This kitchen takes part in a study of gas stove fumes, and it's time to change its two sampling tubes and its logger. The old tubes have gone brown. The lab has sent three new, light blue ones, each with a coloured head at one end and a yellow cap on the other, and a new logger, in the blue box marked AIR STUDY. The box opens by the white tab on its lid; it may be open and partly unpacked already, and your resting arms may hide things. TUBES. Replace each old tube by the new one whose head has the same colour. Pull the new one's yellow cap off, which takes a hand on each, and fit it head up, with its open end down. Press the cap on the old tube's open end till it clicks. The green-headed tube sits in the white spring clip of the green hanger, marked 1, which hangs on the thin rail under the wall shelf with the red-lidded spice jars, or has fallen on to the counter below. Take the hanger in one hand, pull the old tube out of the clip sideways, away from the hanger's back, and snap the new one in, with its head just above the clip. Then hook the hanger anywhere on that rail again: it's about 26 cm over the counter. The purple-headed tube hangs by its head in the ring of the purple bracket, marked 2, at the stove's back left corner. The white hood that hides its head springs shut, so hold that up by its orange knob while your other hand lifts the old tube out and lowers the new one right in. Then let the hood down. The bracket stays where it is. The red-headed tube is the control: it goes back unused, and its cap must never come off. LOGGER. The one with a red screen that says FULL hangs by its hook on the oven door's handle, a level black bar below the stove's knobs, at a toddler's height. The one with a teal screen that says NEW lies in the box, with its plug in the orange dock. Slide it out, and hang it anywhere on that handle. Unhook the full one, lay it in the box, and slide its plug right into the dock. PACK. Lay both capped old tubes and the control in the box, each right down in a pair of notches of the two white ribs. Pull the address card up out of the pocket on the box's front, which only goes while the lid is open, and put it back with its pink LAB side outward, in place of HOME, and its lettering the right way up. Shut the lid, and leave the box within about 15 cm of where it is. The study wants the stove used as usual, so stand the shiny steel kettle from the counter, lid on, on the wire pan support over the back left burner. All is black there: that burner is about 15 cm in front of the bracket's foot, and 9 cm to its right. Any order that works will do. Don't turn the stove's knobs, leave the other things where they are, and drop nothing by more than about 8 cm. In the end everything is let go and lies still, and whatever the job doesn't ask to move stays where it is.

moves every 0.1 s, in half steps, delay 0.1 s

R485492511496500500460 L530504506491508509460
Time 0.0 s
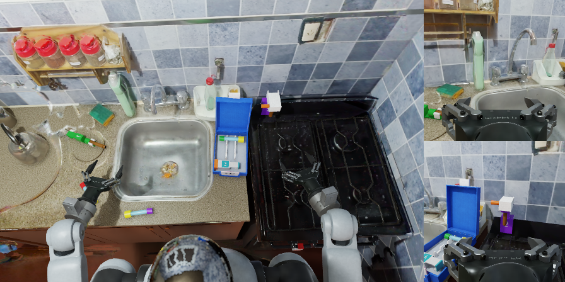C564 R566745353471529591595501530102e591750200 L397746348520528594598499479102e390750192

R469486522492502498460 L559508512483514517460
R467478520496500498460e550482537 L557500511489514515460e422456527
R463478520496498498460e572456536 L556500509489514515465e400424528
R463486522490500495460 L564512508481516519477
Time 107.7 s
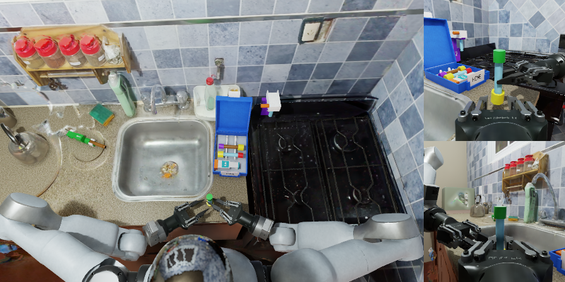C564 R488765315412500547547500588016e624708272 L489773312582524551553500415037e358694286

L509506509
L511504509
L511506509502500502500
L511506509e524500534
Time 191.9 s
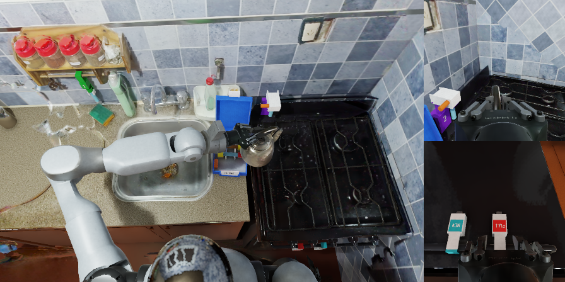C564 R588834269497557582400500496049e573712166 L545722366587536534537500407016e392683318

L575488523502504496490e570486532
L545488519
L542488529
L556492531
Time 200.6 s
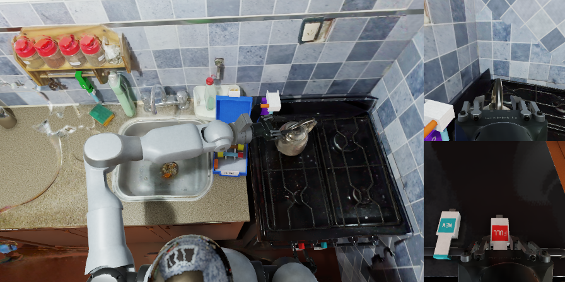C564 R587838279497557582400500496034e583716172 L563730376588533534536501407051e411683326

R500494498 L461490476498498502500
R500496492 L445488475
R501496488 L433484474498498502500
R502498492 L457492477
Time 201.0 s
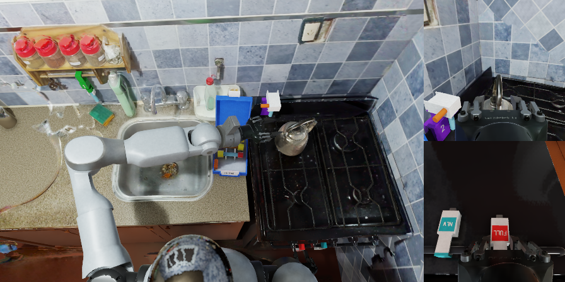C564 R587837278497557582400500496034e583715171 L552728373587535535538500407051e400680322

R508492470 L457492475498498502500
R513484449 L443490475498496504500
R518484433 L431486476
R513490455 L459490477500500502500
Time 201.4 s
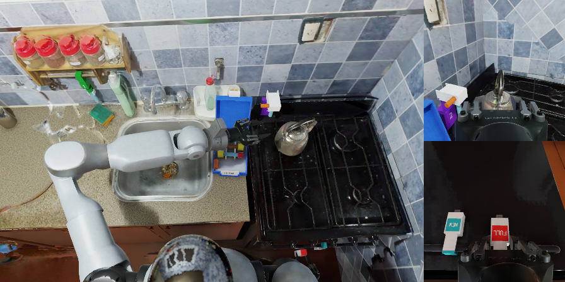C564 R589834270496557582400500496034e583710170 L540725369585537537540500408051e390678316

R524472471 L457496479498498504500
R535452482500502502490 L445494475
R543442481e487446485 L431490478500496502500
R525458491e469472482 L457496479
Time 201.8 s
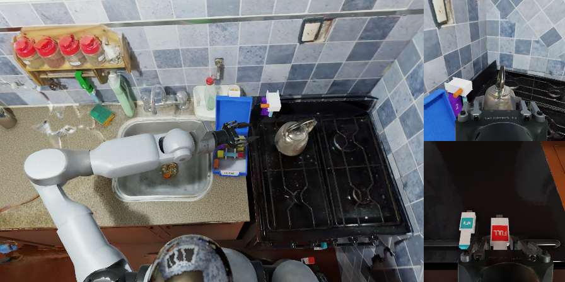C564 R595827264496558582400498496034e583701168 L529724366584539539542500409051e381676310

R528458494496506504490 L459498477500500504500
R528446496491510509490 L443502475498498504500
R532436496489510509490e494428496 L431498476
R516454499494506506490e482458493 L457502477
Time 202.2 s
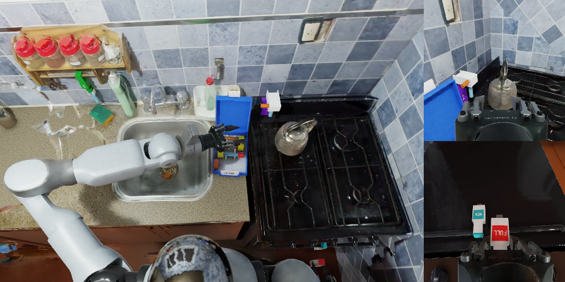C564 R601818262498562578400493503034e581691167 L518723362582540540544500410051e371676301

R516456503494508508490 L455504479498500504500
R518452503489512513490 L443508477498498504500
R522442505487512513490 L433506478
R512460507492506508490 L457508477
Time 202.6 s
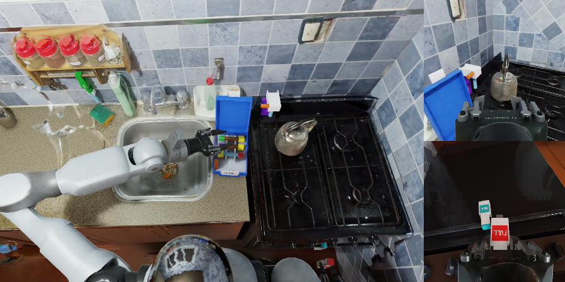C564 R606809261500568573402486513034e580680167 L506725359581542541545500411051e363677292

R510460505492506508490 L457508481500500504500
R516452503489512513490 L445514477498498504500
R522442505487512513490 L433516478
R512462505492508508490 L459512479
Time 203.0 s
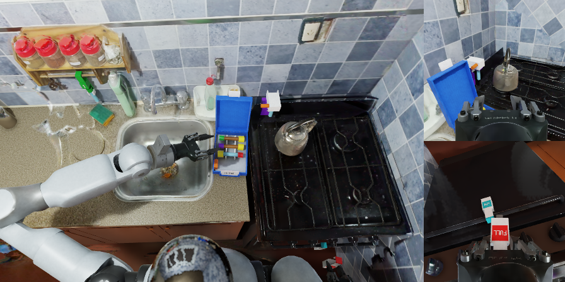C564 R609801261500574568405479523034e581669170 L495727355580544541546500411051e356679281

R512462505492508508490e507450522 L459510483500500502500
R518454501489512511490e506438528 L445514477500500504500
R522444503487510513490 L431518478
R512462503491506509490 L459512483
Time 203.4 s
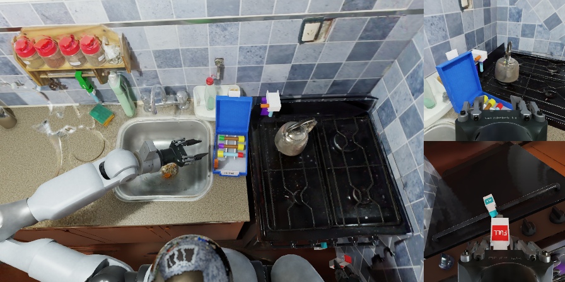C564 R613792261499578562409473532034e581659175 L484730352579545542547501412051e350683269

R512462507492508508490 L459512483498498502500
R514456507489512511490 L445514479
R517446511487512511490 L433516478498498502500
R512464507492508508490e500460526 L457512485
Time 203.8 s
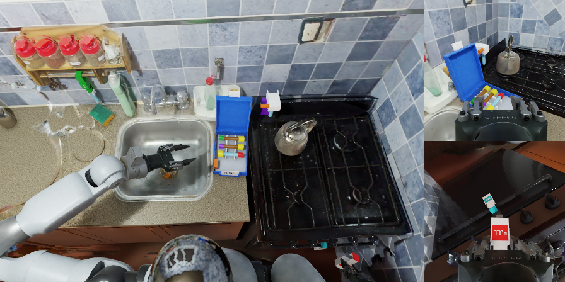C564 R616784262497583556415469542034e580650179 L473733348578547542548500412051e347688256

R505468518492508508490e506462528 L459510485500498502500
R498466526487512511490 L445514479
R498456536487510513490 L433516478498498502500
R496470526491506509490 L459510485
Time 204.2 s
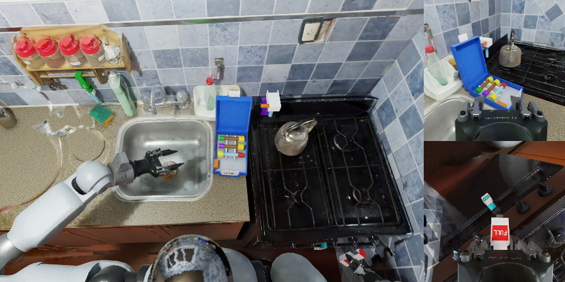C564 R617777266495587550422466552034e581644184 L462736344576548542548500413051e346693244

R492478538492506508490 L457510489498498502500
R479476551489510511490 L443514483
R472470564489508511490 L429514484500496502500
R481480543492504508490e523468549 L454508491
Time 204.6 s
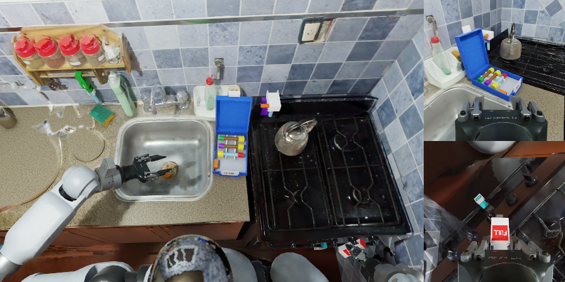C564 R615772275493590544429464561034e585639190 L451738341575550543549500413051e346696234

R477488547494504508490e528464560 L484502497
R473490554489508509490
R464486568489506509490
R475490545494502506490
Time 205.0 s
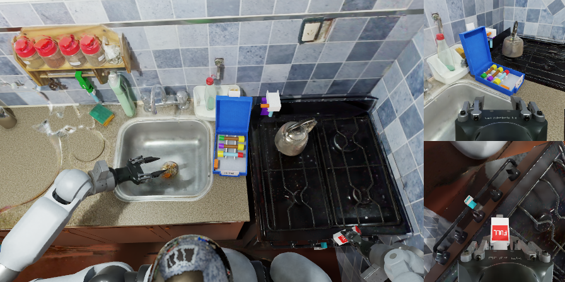C564 R610769287489592539436464568034e591634202 L449739341575550543550500413052e346698230

R475490545494502506490e519478555
R473488554491508509490e524474572
R468486566489506509490
R481492543494504506490
